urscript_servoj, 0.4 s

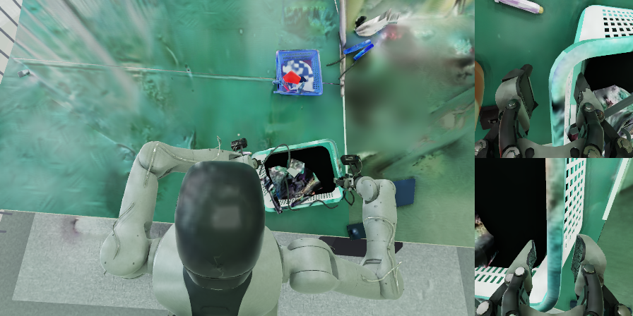R joints -104 -29 106 -90 -20 -17 61, 350 -493 100, 36 23 -91, 16 -97 -18, 47. L joints 2 -88 26 -83 -93 40 27, 399 -99 101, 34 -25 -91, 25 -91 34, 48. Camera 41 -39 1330, 30 1 -95, 6 -100 1
servoj([-1.8219, -0.5028, 1.8518, -1.5688, -0.3499, -0.3017, 1.0568]) # right
rq_move(156) # right
servoj([0.0307, -1.5417, 0.4482, -1.4477, -1.6317, 0.7042, 0.4697]) # left
rq_move(154) # left

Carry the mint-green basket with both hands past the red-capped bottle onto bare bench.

servoj([-1.8264, -0.5066, 1.8539, -1.5678, -0.3542, -0.3059, 1.0455]) # right
rq_move(255) # right
servoj([0.0330, -1.5462, 0.4531, -1.4379, -1.6252, 0.6973, 0.4607]) # left
rq_move(255) # left
